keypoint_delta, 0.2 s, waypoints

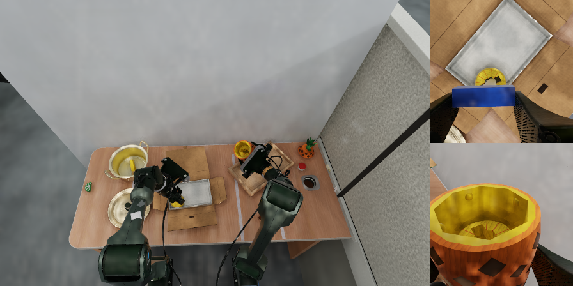R 140 897 561, -47 34 82, 60 -55 58, 82. L -157 873 372, 18 96 19, 76 -1 -65, 56. Camera 1001, 0 83 56, 100 0 0

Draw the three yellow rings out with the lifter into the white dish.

R500500500513488512487512487 L504499498486501530496499491
